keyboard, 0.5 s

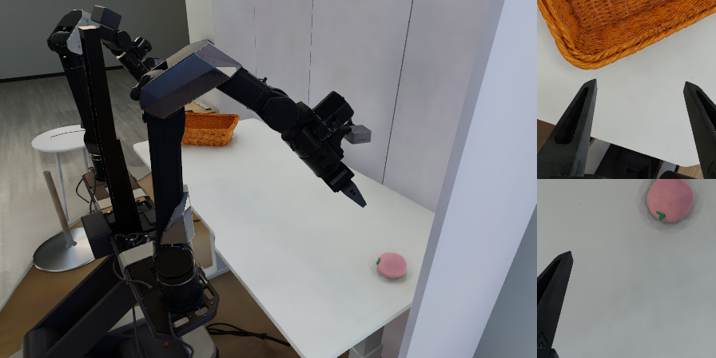R 165 378 645, 62 76 18, 28 0 -96, 97. L -404 370 1326, 46 85 27, 82 -28 -51, 60. Camera 581, 0 48 88, 100 1 0

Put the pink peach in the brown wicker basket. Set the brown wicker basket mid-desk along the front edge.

R> d90 f86 s14 k3 e5 j14 L> a19 f62 w88 k21 q8 l1 x1
